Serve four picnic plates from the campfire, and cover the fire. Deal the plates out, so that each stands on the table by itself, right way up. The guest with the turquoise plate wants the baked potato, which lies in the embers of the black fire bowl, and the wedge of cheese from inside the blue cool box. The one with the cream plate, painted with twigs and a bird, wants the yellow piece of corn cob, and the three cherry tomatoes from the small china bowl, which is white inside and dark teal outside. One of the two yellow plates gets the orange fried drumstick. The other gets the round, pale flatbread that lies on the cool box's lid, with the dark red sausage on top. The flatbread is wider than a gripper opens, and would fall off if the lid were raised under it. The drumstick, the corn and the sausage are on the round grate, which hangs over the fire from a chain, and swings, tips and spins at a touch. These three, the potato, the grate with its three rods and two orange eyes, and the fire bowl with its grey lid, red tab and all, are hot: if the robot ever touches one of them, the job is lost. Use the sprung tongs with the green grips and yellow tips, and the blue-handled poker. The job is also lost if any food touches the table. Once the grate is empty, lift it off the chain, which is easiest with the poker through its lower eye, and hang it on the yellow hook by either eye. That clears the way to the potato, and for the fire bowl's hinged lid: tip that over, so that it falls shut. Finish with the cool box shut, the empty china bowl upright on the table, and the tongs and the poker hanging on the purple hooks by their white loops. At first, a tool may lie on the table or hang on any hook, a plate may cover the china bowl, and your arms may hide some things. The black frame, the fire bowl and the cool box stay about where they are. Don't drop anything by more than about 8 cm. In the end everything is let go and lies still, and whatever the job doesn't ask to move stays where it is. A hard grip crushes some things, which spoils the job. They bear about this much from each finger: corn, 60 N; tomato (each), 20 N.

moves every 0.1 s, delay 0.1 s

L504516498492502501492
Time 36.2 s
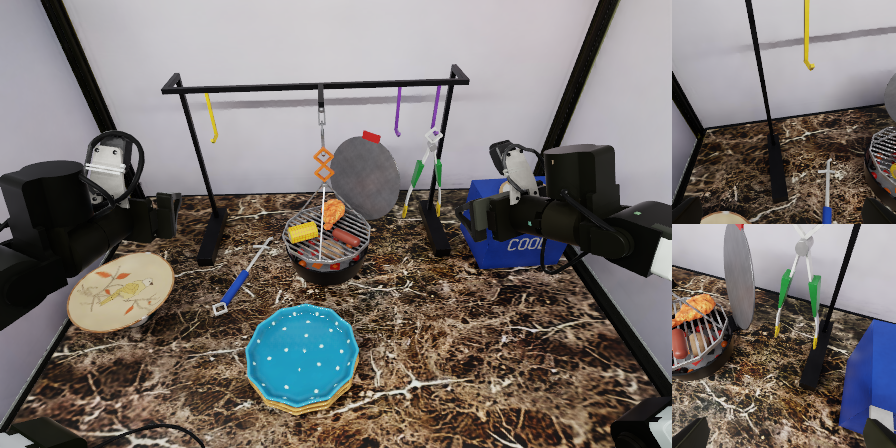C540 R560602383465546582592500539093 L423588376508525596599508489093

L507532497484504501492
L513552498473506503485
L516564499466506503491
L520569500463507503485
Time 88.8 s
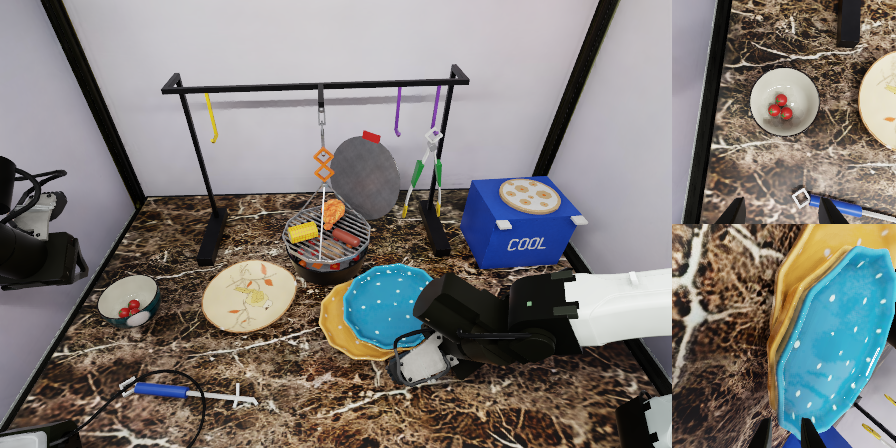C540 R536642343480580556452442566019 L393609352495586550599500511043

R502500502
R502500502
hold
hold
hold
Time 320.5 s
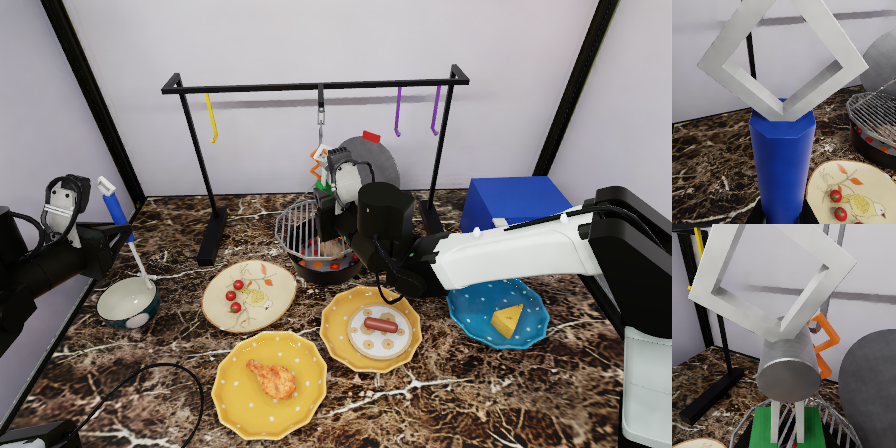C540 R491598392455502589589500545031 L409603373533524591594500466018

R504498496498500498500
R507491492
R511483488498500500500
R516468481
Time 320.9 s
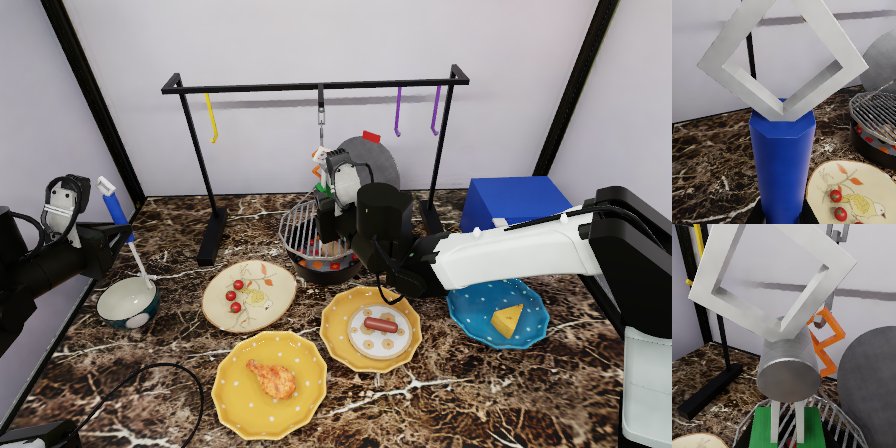C540 R492599391455504589589498545031 L409603373533524591594500466018

R520457476
R527466485498493501500
R531482495497488499500
R525503503495488497500
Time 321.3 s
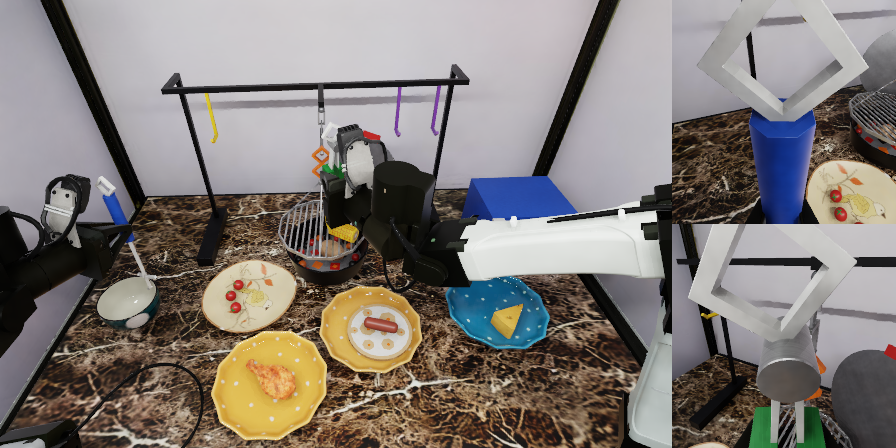C540 R496585386453499588588501547031 L409603373533524591594500466018

R521518508494487495500
R513523505493485495500
R510523501493484496500
R510515499495485498500
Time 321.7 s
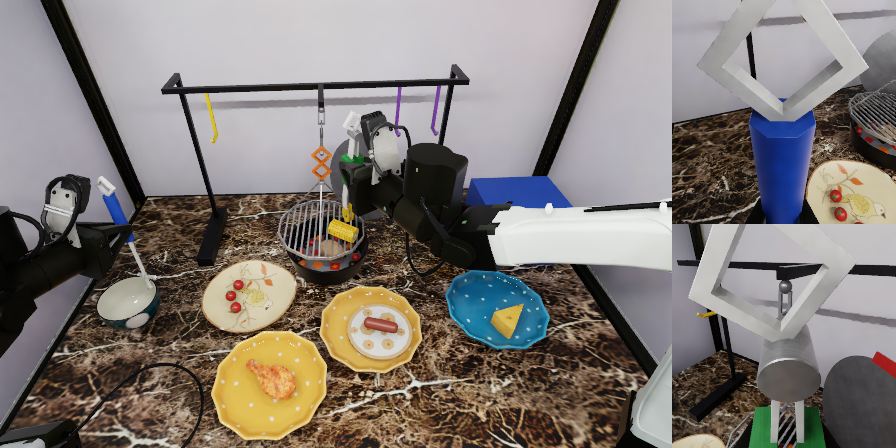C540 R503585391445503584584499555031 L409603373533524591594500466018

R511508498496488500500
R510506497496489500500
R509507496496489500500
R510508497496490499500
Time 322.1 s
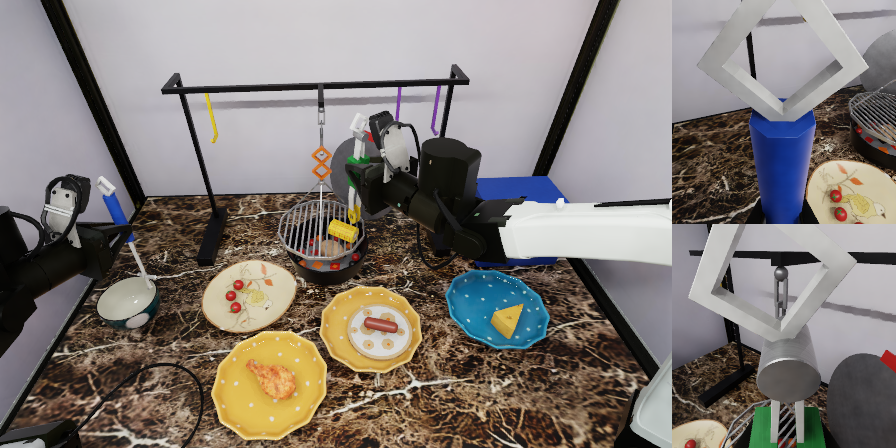C540 R505586393438505578578499562031 L409603373533524591594500466018

R511509498496490499500
R509509496496492499500
R506509493496494499500
R504508492496496500500
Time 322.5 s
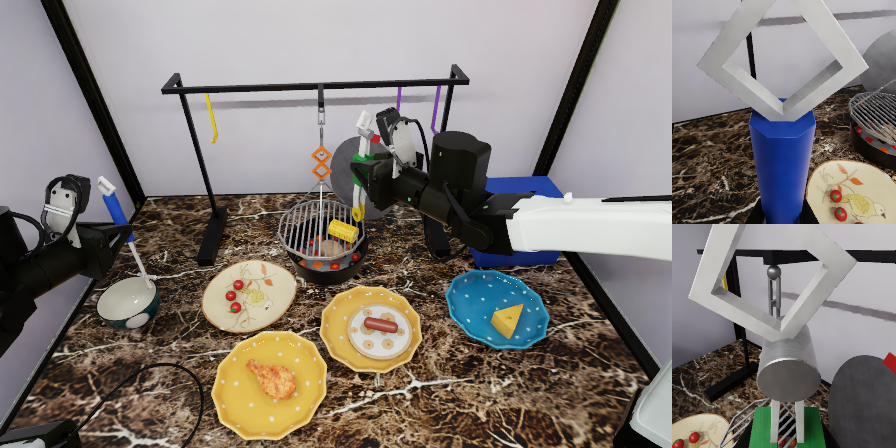C540 R507587394433506574574500567031 L409603373533524591594500466018

R504508492497497500500
R506508493497498500500
R506507494497498500500
R505504495497499500500
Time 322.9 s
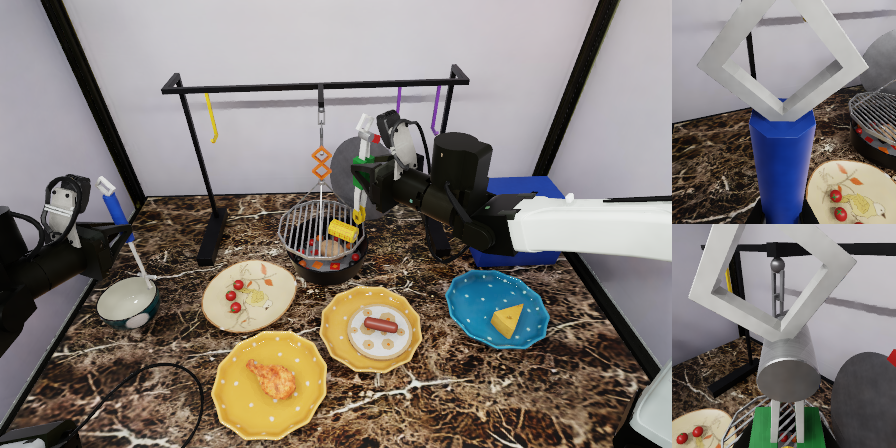C540 R507588393432507573573500569031 L409603373533524591594500466018

R502500497
R502501499
R501503501
R501504501
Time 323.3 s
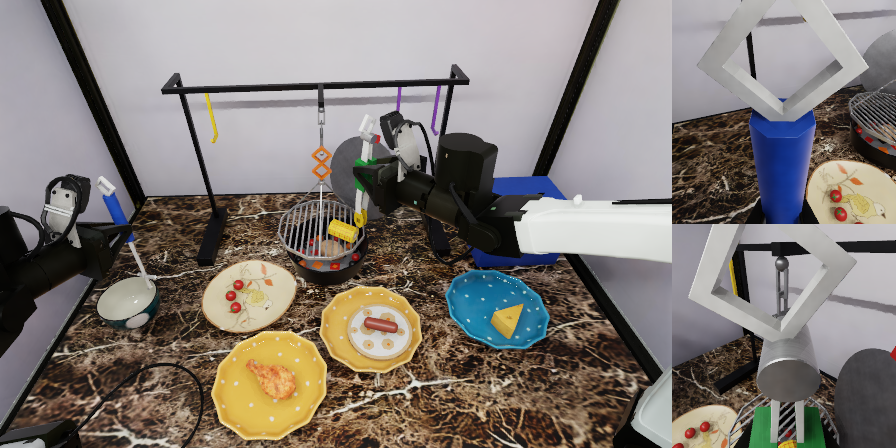C540 R508588392431508572572502570031 L409603373533524591594500466018

R501503501
R501502501
hold
hold
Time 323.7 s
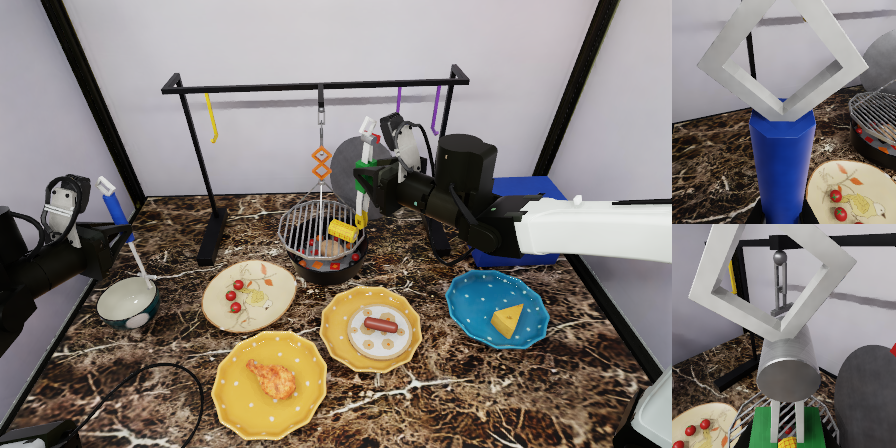C540 R508588392431509572572502569031 L409603373533524591594500466018

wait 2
R497502505501496501500
R493505510502493501500
R489507515502489501500
R484509518503486501500
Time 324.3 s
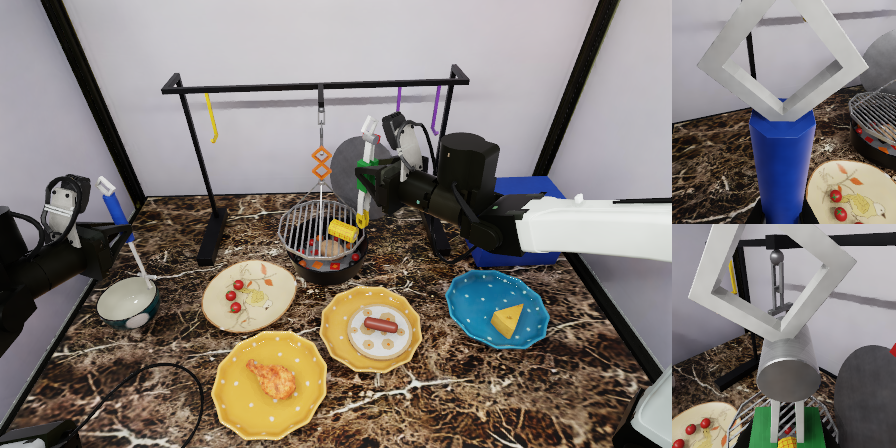C540 R509589393429509570570502571031 L409603373533524591594500466018

R482505514503488501500
R481494512505488503514
R482484509508488505507
R483480511509489505500
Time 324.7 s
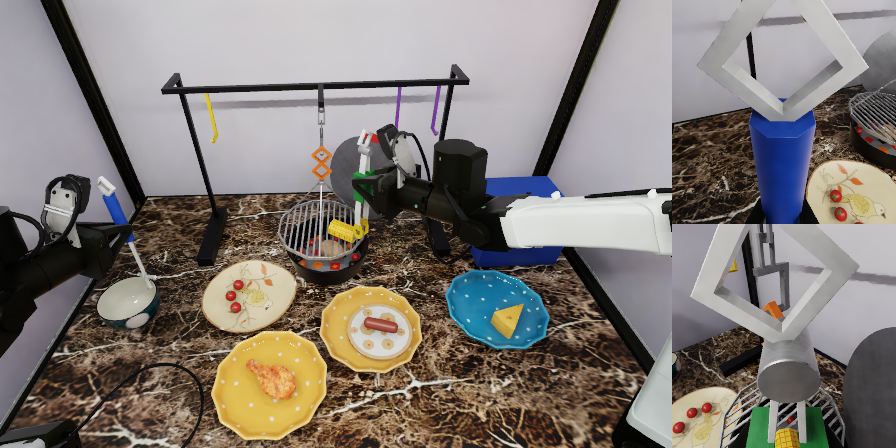C540 R507597397423513563564505577039 L409603373533524591594500466018

R485484511508490504495
R487488511507491503508
R487488510507491503508
R487488510507492503506
